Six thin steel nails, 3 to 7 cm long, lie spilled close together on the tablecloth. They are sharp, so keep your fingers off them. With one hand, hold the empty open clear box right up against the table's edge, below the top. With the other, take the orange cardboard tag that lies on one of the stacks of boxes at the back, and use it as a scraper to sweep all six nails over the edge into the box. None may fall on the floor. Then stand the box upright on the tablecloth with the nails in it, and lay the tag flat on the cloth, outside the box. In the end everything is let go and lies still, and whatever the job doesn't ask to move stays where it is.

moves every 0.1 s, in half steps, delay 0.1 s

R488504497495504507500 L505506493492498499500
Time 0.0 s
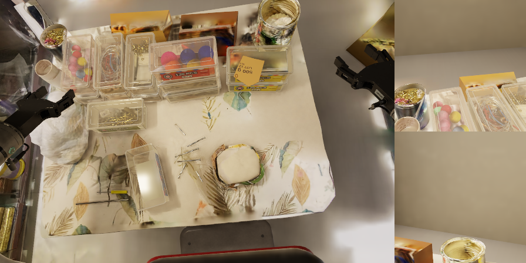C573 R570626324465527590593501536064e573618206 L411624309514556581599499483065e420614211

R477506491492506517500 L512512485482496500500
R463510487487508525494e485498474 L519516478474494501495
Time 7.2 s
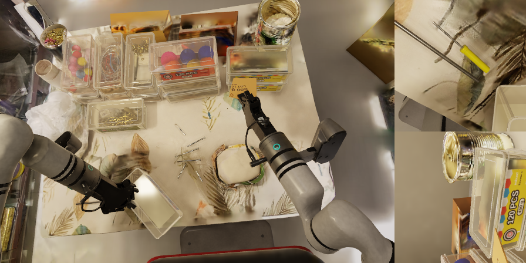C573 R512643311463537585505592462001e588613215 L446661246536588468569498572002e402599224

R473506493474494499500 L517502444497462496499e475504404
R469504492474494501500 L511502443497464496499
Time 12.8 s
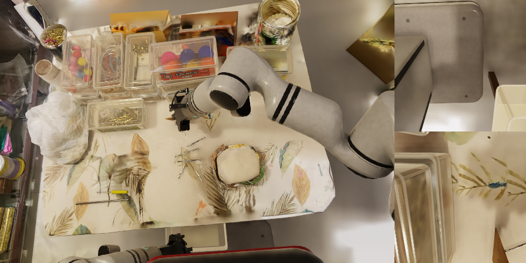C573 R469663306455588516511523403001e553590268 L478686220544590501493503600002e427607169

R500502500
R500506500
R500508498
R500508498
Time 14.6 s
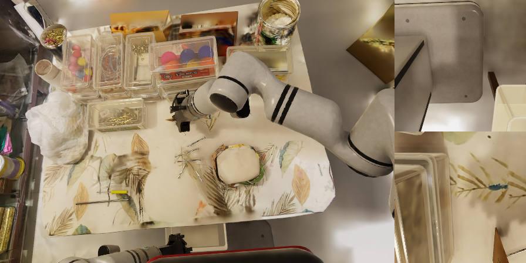C573 R469665306455588516511523403001e553589268 L478686220544590501493502600002e427607169

R514504471492500499500
R519504464490502499500
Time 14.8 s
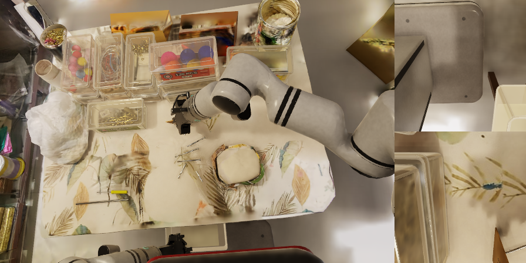C573 R470665304454588514511522403001e554590268 L478686220544590501493503600002e427607169

R519504460490500499500 Le485500510
R519504462492500497500 Le483500510
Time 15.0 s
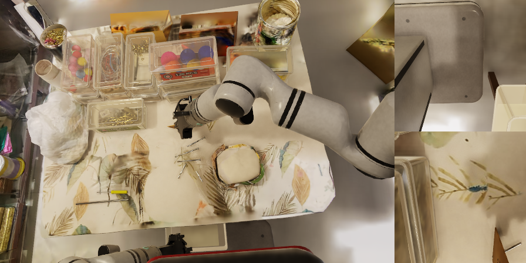C573 R471665300454588512511519402001e556590268 L478686220544590501492503600002e426607169

R519504462490500497500
R519504462490500499500
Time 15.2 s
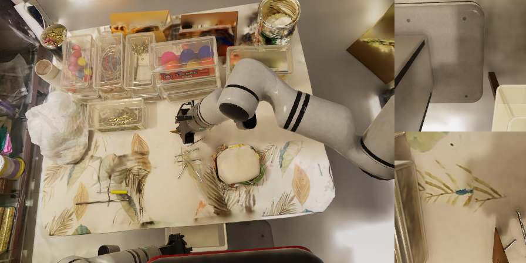C573 R472665296455589509511516402001e558591267 L478686220544590501492503600002e425607170

R517504460490500499500
R513504459492500497500
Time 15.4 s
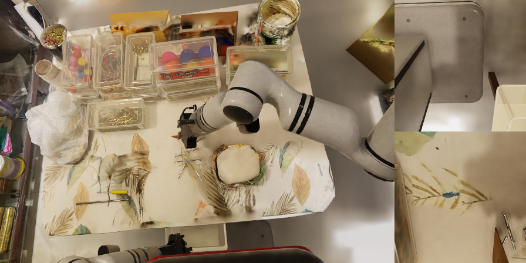C573 R474665293455589507511513401001e559591267 L478686220544590501492503600002e425606170

R509504457492500497500
R507504459490500497500
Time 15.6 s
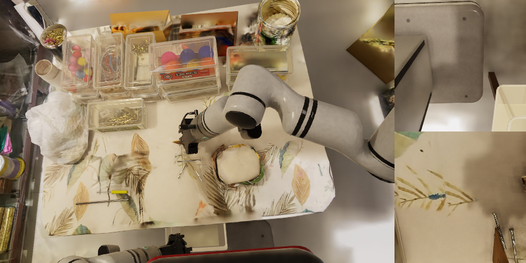C573 R474665289455589505511510401001e560592267 L478686220544590501492503600002e425606170

R507504459490500499500
R506504454492500499500
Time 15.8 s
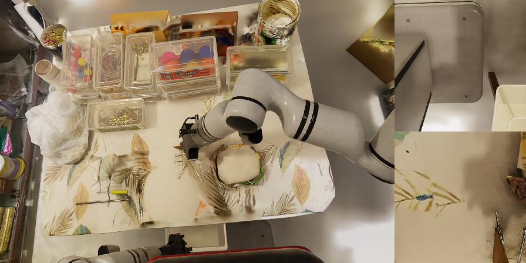C573 R475665284456590502511507401001e561593266 L478686220544590501492503600002e425606170

R506504452492502499500 Le489500509
R506504454492500497500e508500499 Le487500508
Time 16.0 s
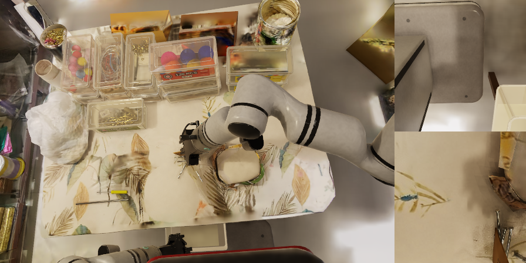C573 R475665281456590500510505401001e562593266 L478686220544590501492503600002e425606170

R505504456492500497500e506500501
R506504454494500499500
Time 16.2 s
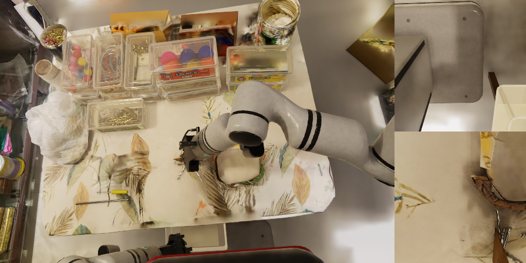C573 R475665277456590499509503400001e563594265 L478686220544590501492503600002e423606170

R506504454494500499500
R506504454492500497500
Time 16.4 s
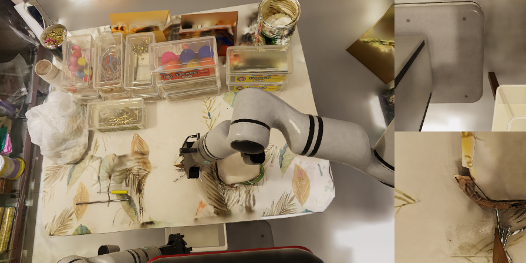C573 R476665272456590497509501400001e563594265 L478686220544590501492503600002e423606170

R506504454492500497500
R506504452492498499500
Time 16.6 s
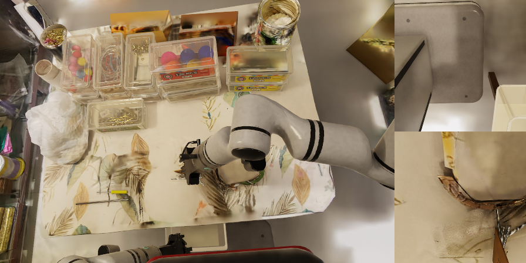C573 R476665269456590496508499400001e563595264 L478686220544590501492503600002e423606170

R508504453492498499500
R508504455492500499500
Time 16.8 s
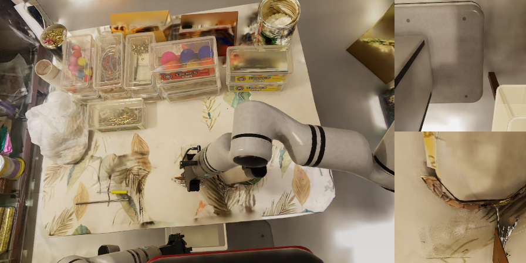C573 R476665264456590493509497400001e564596263 L478686220544590501492503600002e423606170

R508504455494500499500
R506504454494500497500
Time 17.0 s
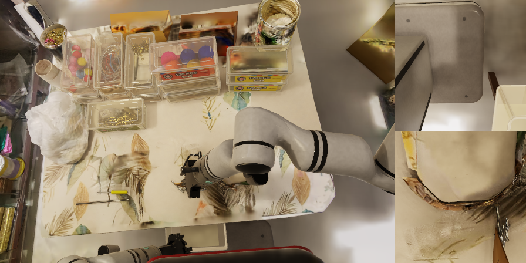C573 R476665261456590492508495400001e564597263 L478686220544590501492503600002e423606170

R506504452492500497500e502500500
R508504453492500499500e504500500
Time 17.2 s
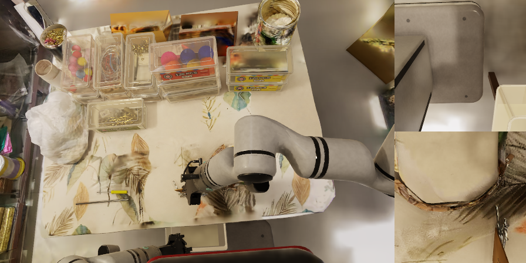C573 R476665256456589490508493401001e565597262 L478686220544590501492503600002e423606170

R510502453492498499500
R508504455492500497500
